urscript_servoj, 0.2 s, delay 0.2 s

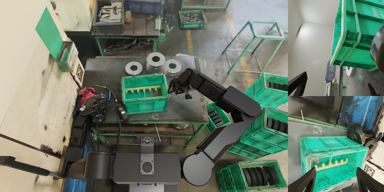R joints -102 46 93 -98 49 32 -75, 435 -155 365, -13 48 -87, -25 83 49, 61. L joints 5 -39 2 103 -43 -27 43, 432 257 223, 62 -79 -6, -20 -8 -98, 85. Camera -116 11 1245, 51 1 -86, 1 -100 0
servoj([-1.7806, 0.8102, 1.6262, -1.7035, 0.8506, 0.5596, -1.3074]) # right
rq_move(100) # right
servoj([0.0861, -0.6792, 0.0354, 1.7912, -0.7473, -0.4714, 0.7435]) # left
rq_move(39) # left

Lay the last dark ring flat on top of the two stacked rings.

rq_move(101) # right
servoj([0.0013, -0.6062, -0.0198, 1.6715, -0.8784, -0.2223, 0.8532]) # left
rq_move(38) # left
